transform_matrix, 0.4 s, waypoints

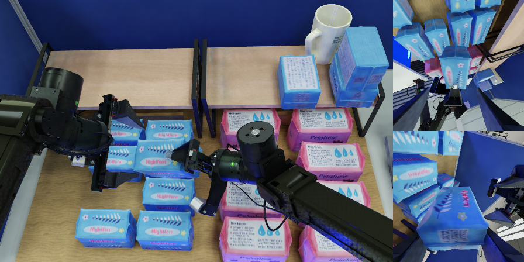R 363 82 204, 29 90 -33, -25 40 88, 73. L 348 159 263, 23 -59 -78, 95 -4 31, 88. Camera 5 -5 859, 54 8 -83, 5 -100 -6
right matrix: -0.926 -0.246 0.285 0.363 0.170 0.402 0.900 0.082 -0.336 0.882 -0.331 0.204; gripper: 0.073
left matrix: 0.218 0.949 0.227 0.348 0.807 -0.044 -0.589 0.159 -0.549 0.312 -0.775 0.263; gripper: 0.088

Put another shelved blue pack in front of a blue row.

right gripper: 0.031
left matrix: 0.228 0.951 0.208 0.368 0.802 -0.062 -0.594 0.119 -0.552 0.302 -0.777 0.208; gripper: 0.089
